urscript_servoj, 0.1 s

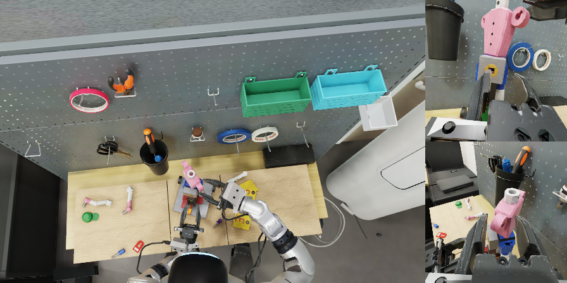R joints -35 -39 28 -18 47 23 25, 292 27 316, 36 92 -15, 93 -37 -1, 35. L joints -5 17 -48 27 16 -53 59, 249 61 210, 94 -6 35, -6 -100 -1, 30. Camera 75 -10 1257, 36 2 -93, 8 -100 1
servoj([-0.6034, -0.6791, 0.4856, -0.3087, 0.8268, 0.4044, 0.4415]) # right
rq_move(147) # right
servoj([-0.0873, 0.2979, -0.8421, 0.4709, 0.2830, -0.9268, 1.0377]) # left
rq_move(161) # left

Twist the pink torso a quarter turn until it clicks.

servoj([-0.4363, -0.6655, 0.4696, -0.5206, 0.7931, 0.3688, 0.2189]) # right
rq_move(132) # right
rq_move(164) # left
